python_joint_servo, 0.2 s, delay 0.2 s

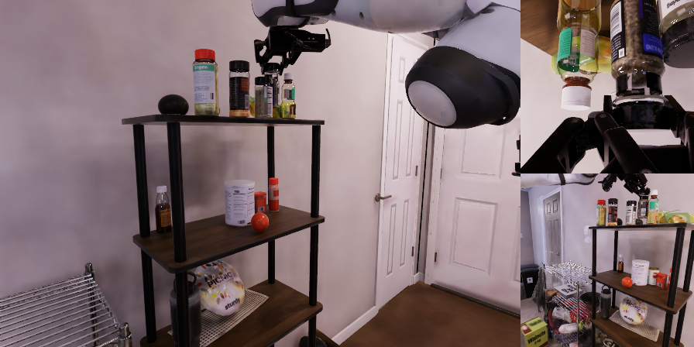R joints 46 38 -84 -59 34 123 9, 788 -86 496, 72 -35 -60, 44 90 0, 51. Camera 116 539 308, 75 -64 -14, -65 -76 -1
arm.servo_j([0.799, 0.664, -1.465, -1.033, 0.598, 2.148, 0.161])
arm.gripper.move(0.051)

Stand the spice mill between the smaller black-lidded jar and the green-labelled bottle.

arm.servo_j([0.802, 0.696, -1.460, -1.062, 0.609, 2.178, 0.177])
arm.gripper.move(0.011)
